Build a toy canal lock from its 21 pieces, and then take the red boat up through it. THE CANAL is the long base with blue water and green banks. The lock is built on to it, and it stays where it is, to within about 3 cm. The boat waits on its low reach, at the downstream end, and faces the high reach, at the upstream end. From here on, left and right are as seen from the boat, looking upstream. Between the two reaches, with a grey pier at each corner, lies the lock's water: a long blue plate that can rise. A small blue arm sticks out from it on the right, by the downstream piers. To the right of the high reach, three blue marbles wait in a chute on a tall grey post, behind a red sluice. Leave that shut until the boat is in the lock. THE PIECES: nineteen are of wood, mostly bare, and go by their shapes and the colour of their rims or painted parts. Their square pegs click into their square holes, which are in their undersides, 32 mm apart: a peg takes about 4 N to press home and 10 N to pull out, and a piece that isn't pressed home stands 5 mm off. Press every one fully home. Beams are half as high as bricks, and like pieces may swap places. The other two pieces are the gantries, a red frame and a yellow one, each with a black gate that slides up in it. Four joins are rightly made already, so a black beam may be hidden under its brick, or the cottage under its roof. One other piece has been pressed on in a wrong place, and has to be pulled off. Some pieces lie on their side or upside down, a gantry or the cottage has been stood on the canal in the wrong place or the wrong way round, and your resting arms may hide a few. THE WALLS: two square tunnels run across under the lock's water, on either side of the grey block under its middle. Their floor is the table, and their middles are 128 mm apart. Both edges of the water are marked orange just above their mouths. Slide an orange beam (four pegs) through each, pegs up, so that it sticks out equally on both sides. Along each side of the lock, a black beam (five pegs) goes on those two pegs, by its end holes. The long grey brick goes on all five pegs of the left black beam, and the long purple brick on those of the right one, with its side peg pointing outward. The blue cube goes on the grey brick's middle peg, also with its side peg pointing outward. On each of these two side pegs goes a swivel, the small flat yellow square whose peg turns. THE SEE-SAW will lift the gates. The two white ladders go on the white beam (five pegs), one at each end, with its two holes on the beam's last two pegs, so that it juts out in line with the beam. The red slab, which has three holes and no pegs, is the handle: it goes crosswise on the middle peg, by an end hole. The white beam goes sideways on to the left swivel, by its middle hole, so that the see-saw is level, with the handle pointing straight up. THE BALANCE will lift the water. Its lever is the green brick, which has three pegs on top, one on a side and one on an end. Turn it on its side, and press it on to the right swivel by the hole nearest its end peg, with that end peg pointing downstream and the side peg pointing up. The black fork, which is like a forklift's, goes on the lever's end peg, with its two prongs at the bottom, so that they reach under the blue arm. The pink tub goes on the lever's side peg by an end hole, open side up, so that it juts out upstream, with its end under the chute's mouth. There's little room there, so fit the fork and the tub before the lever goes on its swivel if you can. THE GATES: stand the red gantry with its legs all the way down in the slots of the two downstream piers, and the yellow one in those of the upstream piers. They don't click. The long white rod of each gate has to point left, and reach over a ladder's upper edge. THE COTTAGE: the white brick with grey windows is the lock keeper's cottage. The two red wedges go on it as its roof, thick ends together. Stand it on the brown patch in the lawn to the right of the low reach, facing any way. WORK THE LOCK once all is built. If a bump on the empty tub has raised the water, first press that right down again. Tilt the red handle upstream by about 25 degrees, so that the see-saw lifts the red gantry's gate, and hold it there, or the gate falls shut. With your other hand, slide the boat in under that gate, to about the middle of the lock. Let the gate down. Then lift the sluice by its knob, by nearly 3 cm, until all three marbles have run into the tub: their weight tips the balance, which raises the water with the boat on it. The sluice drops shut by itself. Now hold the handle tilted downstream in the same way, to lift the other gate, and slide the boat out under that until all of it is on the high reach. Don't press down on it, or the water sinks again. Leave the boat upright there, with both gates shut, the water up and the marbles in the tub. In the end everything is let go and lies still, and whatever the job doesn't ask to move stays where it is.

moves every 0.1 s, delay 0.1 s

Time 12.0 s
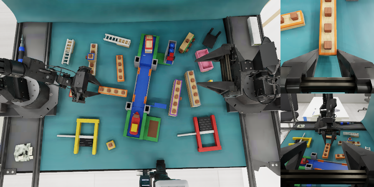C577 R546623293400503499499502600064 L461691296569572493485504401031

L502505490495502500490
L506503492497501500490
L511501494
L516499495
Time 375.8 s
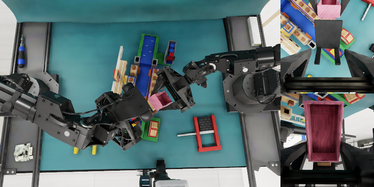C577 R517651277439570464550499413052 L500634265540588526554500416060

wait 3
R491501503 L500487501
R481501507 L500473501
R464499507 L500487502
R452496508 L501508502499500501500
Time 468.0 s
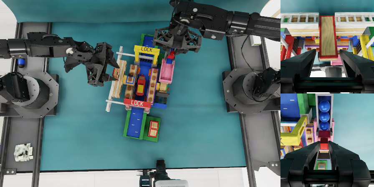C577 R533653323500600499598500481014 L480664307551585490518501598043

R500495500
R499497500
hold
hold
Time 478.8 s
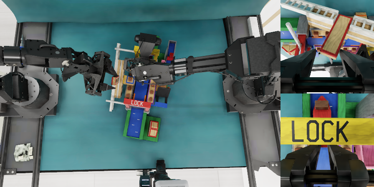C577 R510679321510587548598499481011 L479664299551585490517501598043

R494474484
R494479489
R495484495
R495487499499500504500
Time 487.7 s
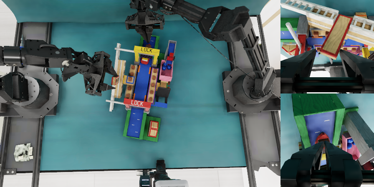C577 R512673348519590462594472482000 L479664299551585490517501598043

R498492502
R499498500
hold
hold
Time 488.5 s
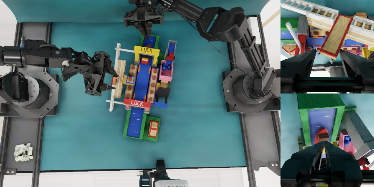C577 R512671349520590461597477495000 L479664299551585490517501598043

R499488494492465516500
R499485493492460518500
R498484492492458519500
R497482491492458520500
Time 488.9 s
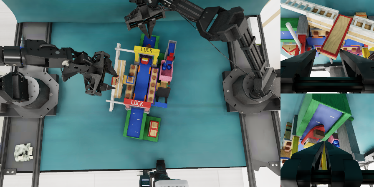C577 R514669347521589459588501547000 L479664299551585490517501598043

R495482489492457521500
R495481490492457521500
R494482490493457522500
R494484491492457521500
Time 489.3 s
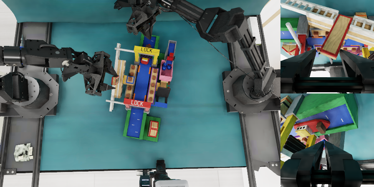C577 R514667345521589460549526583000 L479664299551585490517501598043

R494486491492456521500
R495488491492456521500
R494489491492457521500
R495490491492457520500
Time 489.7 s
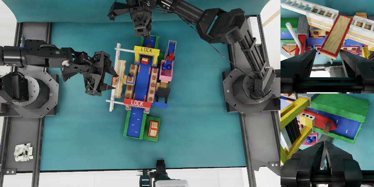C577 R513667344521590461492541591000 L479664299551585490517501598043

R496491490491457520500
R496493490491456520500
R496494490491456520500
R496495490491457520500
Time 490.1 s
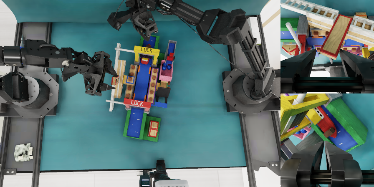C577 R513668343521590461444543570000 L479664299551585490517501598043

R496495490492459518500
R497495490492462517500
R498496490494469514500
R498497490495475512500
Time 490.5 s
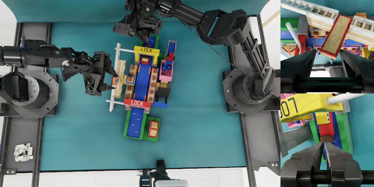C577 R513670342521590462410533528000 L479664299551585490517501598043

R499500490497485508500
R501503488499492505500
R501500490500497503500
R499495492500498502500
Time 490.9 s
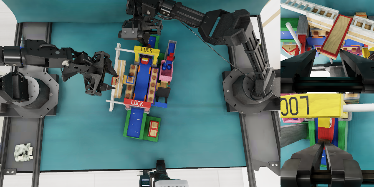C577 R513674341521590462407530521000 L479664299551585490517501598043

R499492493500498502500
R499492494
R499491494
R499491494500498502500
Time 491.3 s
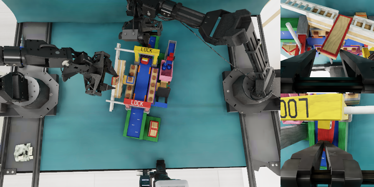C577 R513673341521590463407530521000 L479664299551585490517501598043

R499492495
R498496496
R499498499
hold
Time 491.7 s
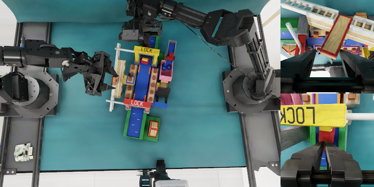C577 R513672339520591463406529519000 L479664299551585490517501598043

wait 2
R501505498
R502509495
R503513493
R503514493
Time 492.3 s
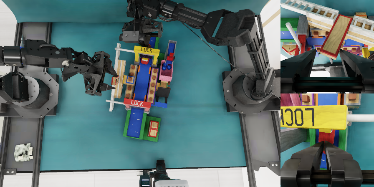C577 R513674338520591463406529519000 L479664299551585490517501598043

R503513493
R503512495
R501507497
R500504498
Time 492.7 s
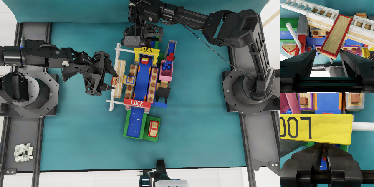C577 R514678337520591463406528519000 L479664299551585490517501598043

hold
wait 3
R502502505502499500500
R503501512504499500500
R505500518505499499500
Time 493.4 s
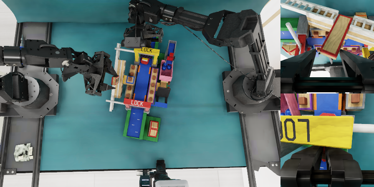C577 R514678337520591465406528518000 L479664299551585490517501598043

R505499522506499499500
R504499524505499500500
R504500526
R504501524
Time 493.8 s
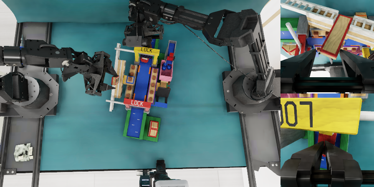C577 R515676343521593470405526517000 L479664299551585490517501598043

R505504520
R504507513
R503509508
R502509506
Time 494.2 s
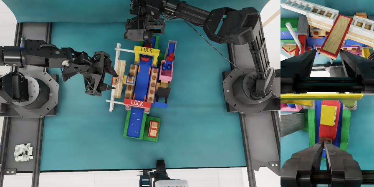C577 R516676346520593471405526518000 L479664299551585490517501598043

R501510506
R501507505
R502506503
R502505502
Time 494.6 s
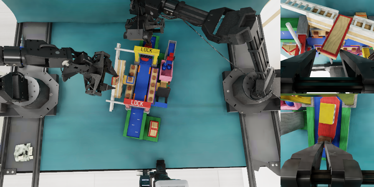C577 R516677347521593470405527518000 L479664299551585490517501598043

R502504502
R502504502
R502503502
R502504502
R500500500
R498495499
R496486501
R494477505
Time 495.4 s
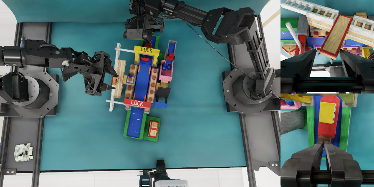C577 R515675348522593470406528517000 L479664299551585490517501598043

R495480503
R498488501
R499495499
R498496498
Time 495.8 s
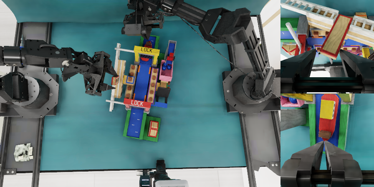C577 R515672349522593470406528517000 L479664299551585490517501598043

R498496498
R498497498
R499497498
R499498498
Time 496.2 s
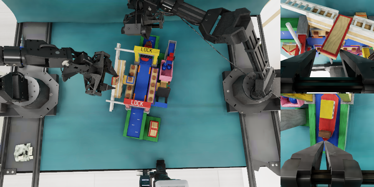C577 R515672349522593470406528518000 L479664299551585490517501598043

R499497499
R499498499
R499498499
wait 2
R500496497503501501500
R499492495507501503500
R499489489511499505500
R497486483512496507500
